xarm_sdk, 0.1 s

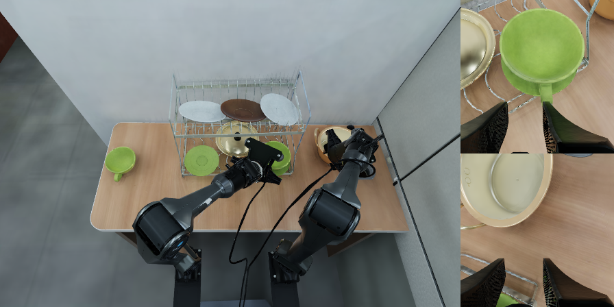R 318 -312 138, 35 0 -94, -90 -28 -34, 37. L 275 -75 135, 48 -28 -83, -47 -88 2, 34. Camera -141 29 936, 51 -1 -86, 1 -100 1
right.set_servo_cartesian([317.7, -312.0, 137.7, -160.3, -5.6, -74.7])
right.set_gripper_position(319)
left.set_servo_cartesian([274.8, -74.9, 135.1, 178.8, -33.7, -27.6])
left.set_gripper_position(288)

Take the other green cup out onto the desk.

right.set_servo_cartesian([330.6, -349.6, 126.0, -163.6, -0.7, -95.4])
right.set_gripper_position(343)
left.set_servo_cartesian([274.1, -94.1, 130.2, 179.9, -32.7, -28.2])
left.set_gripper_position(297)
